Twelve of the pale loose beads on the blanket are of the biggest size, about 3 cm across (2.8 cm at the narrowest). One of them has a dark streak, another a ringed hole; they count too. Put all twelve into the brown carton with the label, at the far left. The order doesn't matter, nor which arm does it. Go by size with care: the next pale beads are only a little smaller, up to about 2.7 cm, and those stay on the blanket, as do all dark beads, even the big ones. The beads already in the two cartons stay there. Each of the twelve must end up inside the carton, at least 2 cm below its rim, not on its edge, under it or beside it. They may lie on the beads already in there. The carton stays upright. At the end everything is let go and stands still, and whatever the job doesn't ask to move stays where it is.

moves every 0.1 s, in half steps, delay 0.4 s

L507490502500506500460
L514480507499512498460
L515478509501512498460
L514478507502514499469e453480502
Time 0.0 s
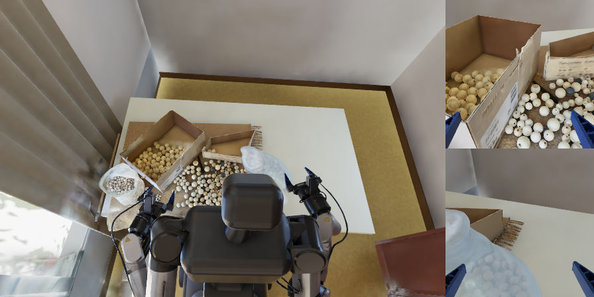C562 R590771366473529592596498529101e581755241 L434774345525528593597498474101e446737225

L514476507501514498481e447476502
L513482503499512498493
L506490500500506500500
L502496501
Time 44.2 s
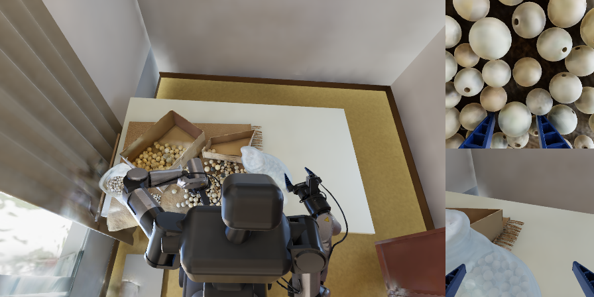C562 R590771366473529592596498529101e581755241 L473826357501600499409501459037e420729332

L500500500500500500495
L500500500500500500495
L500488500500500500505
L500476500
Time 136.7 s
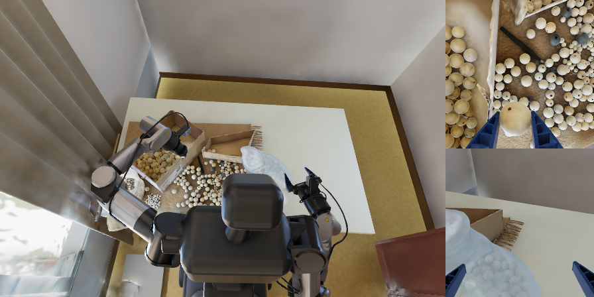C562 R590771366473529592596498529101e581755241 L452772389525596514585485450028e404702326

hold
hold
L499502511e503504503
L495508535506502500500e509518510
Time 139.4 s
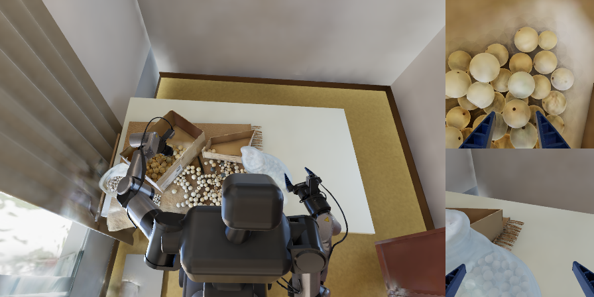C562 R590771366473529592596498529101e581755241 L428811409519595526588495454037e416731328

L439272487496470486500e426400478
L452302484500480492500e442412478
L480408489501494498500e476460488
L497484495
hold
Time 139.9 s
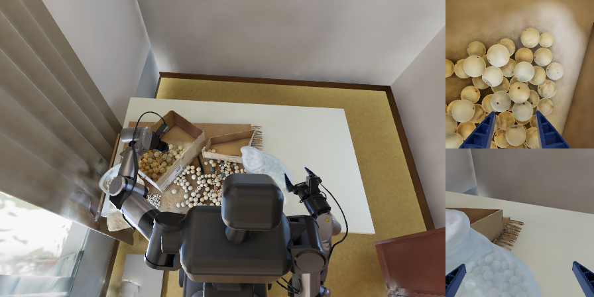C562 R590771366473529592596498529101e581755241 L421786406523594525594486468037e411724327

hold
hold
hold
hold
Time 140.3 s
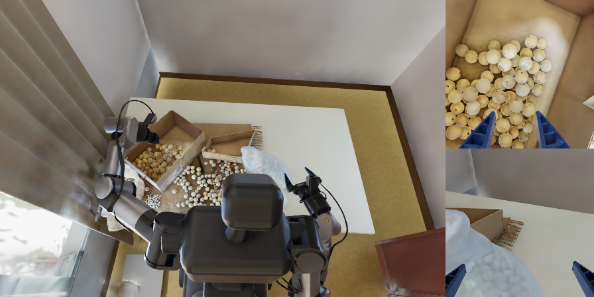C562 R590771366473529592596498529101e581755241 L419774405523594527594485470037e405716325

hold
hold
hold
hold
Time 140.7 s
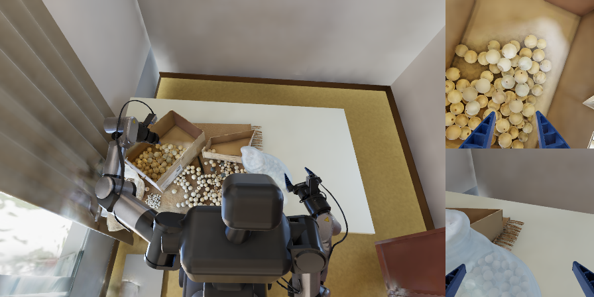C562 R590771366473529592596498529101e581755241 L419774405523594527594486470037e405716325

hold
hold
hold
hold
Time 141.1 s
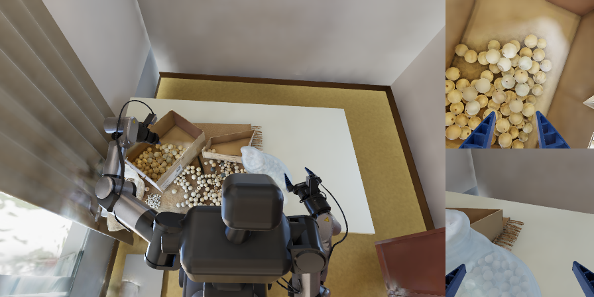C562 R590771366473529592596498529101e581755241 L419774405523594527594486470037e405716325

hold
hold
hold
hold
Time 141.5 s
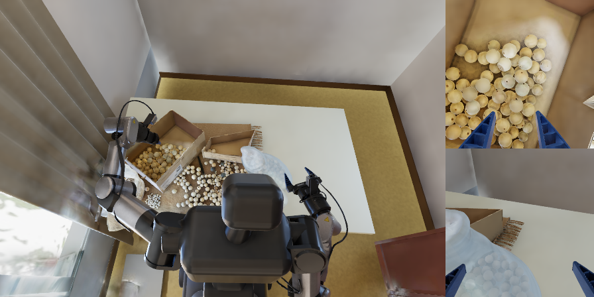C562 R590771366473529592596498529101e581755241 L419774405523594527594486470037e405716325

done
